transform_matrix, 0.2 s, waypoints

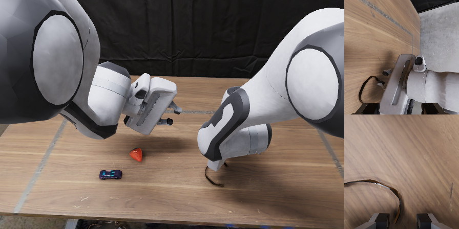R 506 -133 41, 2 -2 -100, 82 -58 3, 26. L 524 48 206, 3 -89 -46, 2 -46 89, 40. Camera -4 33 714, 73 2 -69, 3 -100 0
right matrix: 0.577 0.817 0.019 0.506 0.817 -0.577 -0.018 -0.133 -0.004 0.026 -1.000 0.041; gripper: 0.026
left matrix: 0.999 0.023 0.029 0.524 0.036 -0.458 -0.888 0.048 -0.007 0.889 -0.459 0.206; gripper: 0.040

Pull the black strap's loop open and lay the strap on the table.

right matrix: 0.578 0.816 0.005 0.501 0.816 -0.578 -0.016 -0.134 -0.010 0.014 -1.000 0.104; gripper: 0.027
left matrix: 0.999 0.023 0.029 0.524 0.036 -0.458 -0.888 0.048 -0.007 0.889 -0.458 0.206
